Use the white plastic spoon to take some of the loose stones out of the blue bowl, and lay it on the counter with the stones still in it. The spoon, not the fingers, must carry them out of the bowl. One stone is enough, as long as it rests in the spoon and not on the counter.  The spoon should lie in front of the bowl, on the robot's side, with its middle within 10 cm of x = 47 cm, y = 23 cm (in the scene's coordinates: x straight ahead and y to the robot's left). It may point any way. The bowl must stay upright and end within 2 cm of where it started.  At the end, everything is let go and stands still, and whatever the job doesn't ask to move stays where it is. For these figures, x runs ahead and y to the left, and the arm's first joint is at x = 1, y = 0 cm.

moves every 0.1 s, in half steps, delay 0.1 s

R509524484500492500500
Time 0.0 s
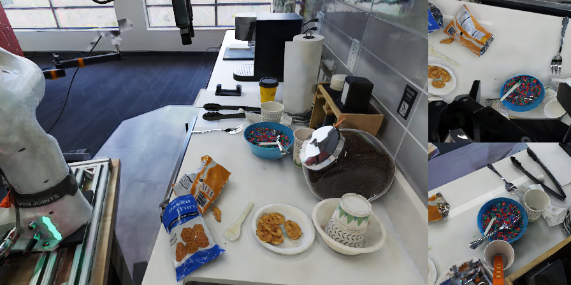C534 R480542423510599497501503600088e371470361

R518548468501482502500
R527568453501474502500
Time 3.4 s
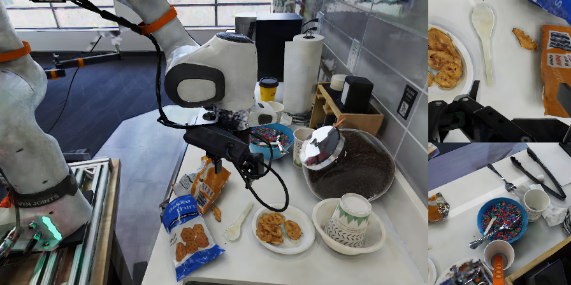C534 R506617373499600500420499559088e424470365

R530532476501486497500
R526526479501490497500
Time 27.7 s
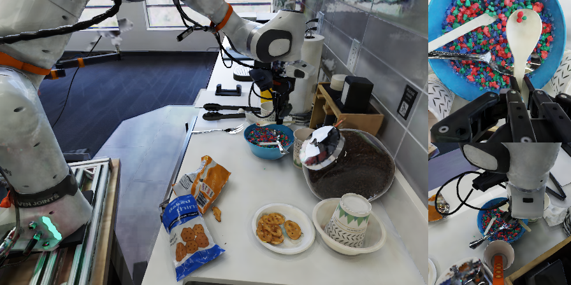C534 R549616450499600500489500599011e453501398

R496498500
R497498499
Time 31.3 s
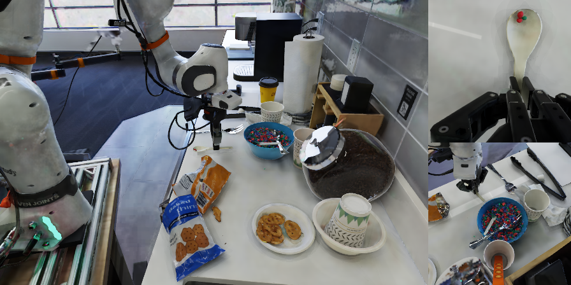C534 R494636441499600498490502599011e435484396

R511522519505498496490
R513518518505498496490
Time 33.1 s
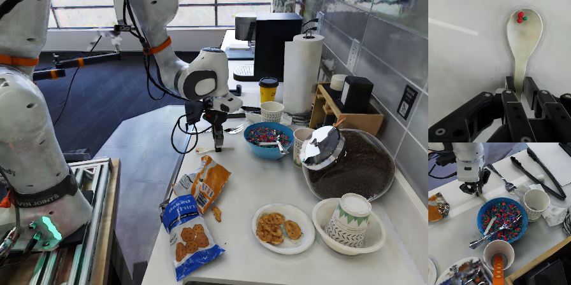C534 R496639444501600500488500599027e438486397

hold
hold
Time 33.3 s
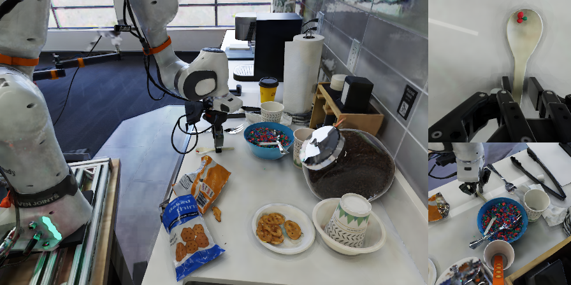C534 R496639444501600500488500599028e438486397

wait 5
R500474500
R500448500
R498404501
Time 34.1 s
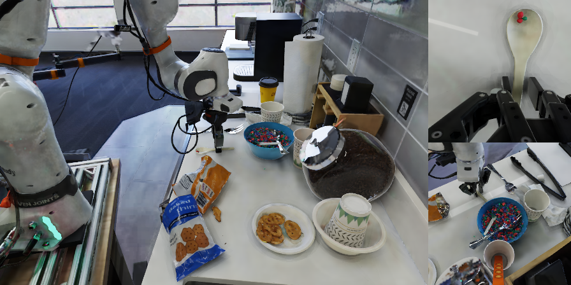C534 R496639444501600500488500599028e437485397

R497364497
R493380494
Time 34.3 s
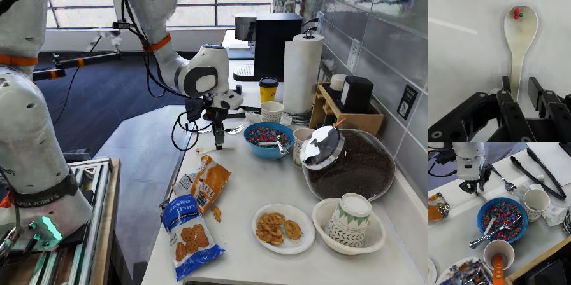C534 R497633445501600500488500599028e435483395

R488410492
R485452489
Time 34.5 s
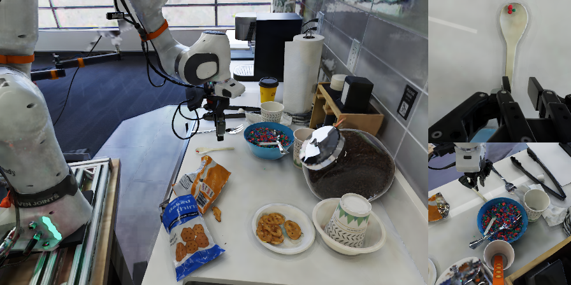C534 R498626445501600501488499599028e432480392

R482480485
R482492487
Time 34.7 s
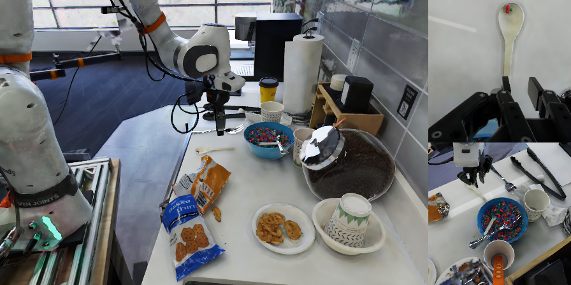C534 R498623445502600501488499599028e430478390

R485492489
R488490492
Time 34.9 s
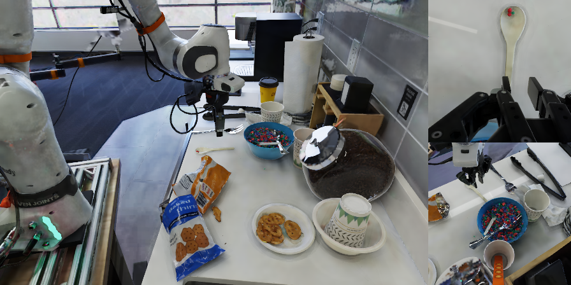C534 R497623445501600501488500599028e430478390

R492488496
R495488498
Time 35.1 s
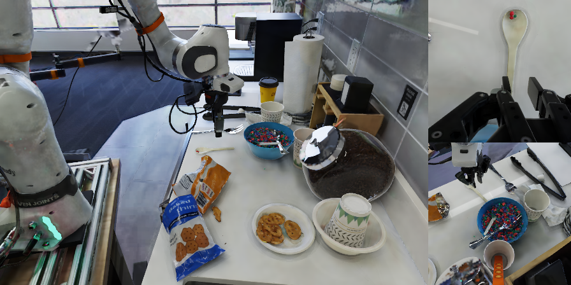C534 R496623444501600500488500599028e430478390

R498492501
hold
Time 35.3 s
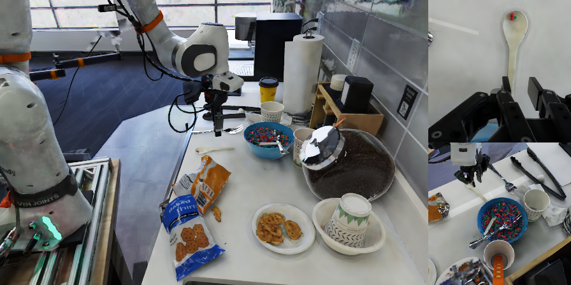C534 R496621444501600500488500599028e429477389

hold
R500504500
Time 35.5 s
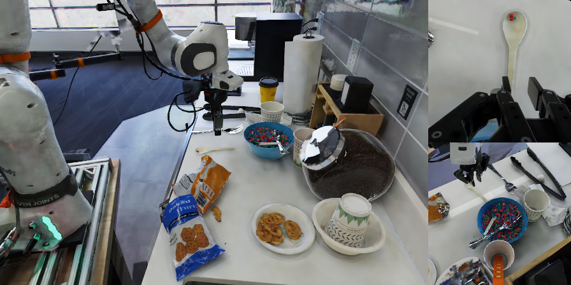C534 R496621444501600500488500599028e429477389

R500504500
R503504501
R503504501
R503502503
R503502503
R503502503
R503502503
R503502503
R503502503
R503502503
R503502503
R503502503
R503502503
R503504501
R501504502
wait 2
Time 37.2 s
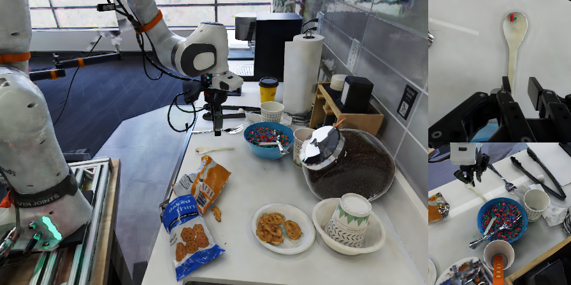C534 R496622444501600500488500599028e429477389

done
